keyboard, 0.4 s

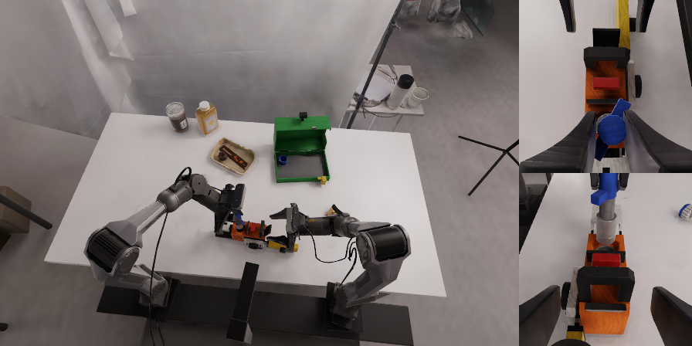R 49 942 347, -88 45 13, 14 0 99, 69. L -65 893 363, 54 84 -9, -16 -1 -99, 19. Camera 1059, 0 86 51, 100 -1 0

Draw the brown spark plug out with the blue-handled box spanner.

R> a16 f8 w2 L> d1 f4 x19
